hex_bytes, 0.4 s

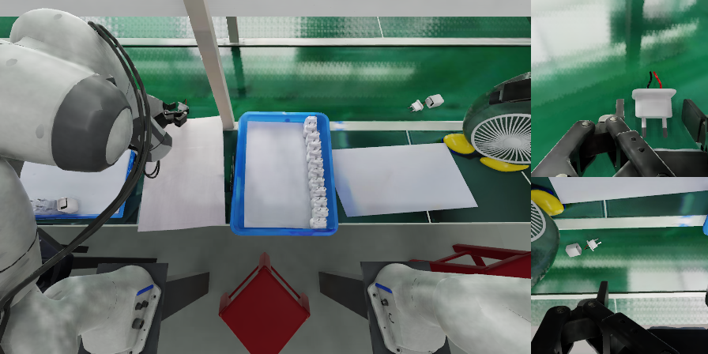R 445 327 266, -1 88 48, -100 -2 2, 87. L -319 716 538, 37 53 76, 89 1 -45, 56. Camera 725, 0 94 34, 100 0 0

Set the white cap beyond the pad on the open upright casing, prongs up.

8008008008008008000078037FC8028008008005C8
